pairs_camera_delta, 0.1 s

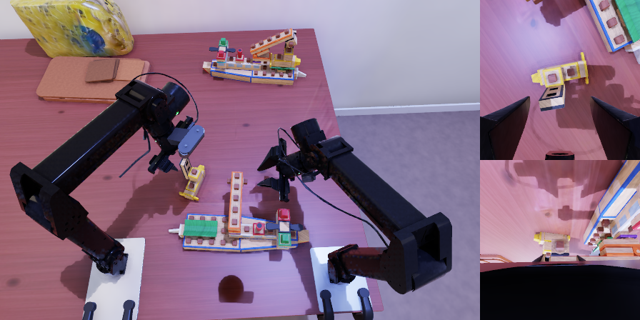R 56 45 787, -70 30 64, -5 88 -47, 43. L -156 -3 777, 17 50 85, -50 79 -36, 61. Camera 851, 0 -47 -88

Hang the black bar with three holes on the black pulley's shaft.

R: position x=+0 y=+0 z=+0 rotation rx=+0.1 ry=+0.1 rz=+0.0 grip=-1 | L: position x=-9 y=-9 z=+4 rotation rx=-2.4 ry=-0.5 rz=-5.2 grip=+1
